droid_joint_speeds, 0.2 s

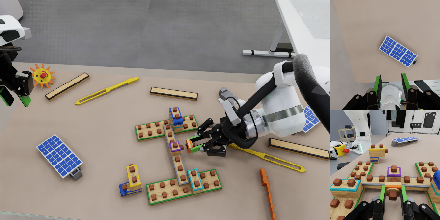R joints 15 21 -4 -126 77 97 -147, 431 -83 54, -31 92 -24, 95 32 0, 30. L joints 8 -31 -9 -131 -5 102 2, 396 383 264, 0 0 -100, 1 -100 0, 42. Camera 7 -29 738, 63 5 -77, 8 -100 0

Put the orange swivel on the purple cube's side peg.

[0.00, 0.01, 0.00, -0.01, 0.01, 0.00, -0.01, 1.00, 0.00, 0.00, 0.00, 0.00, 0.00, 0.00, 0.00, 0.52]
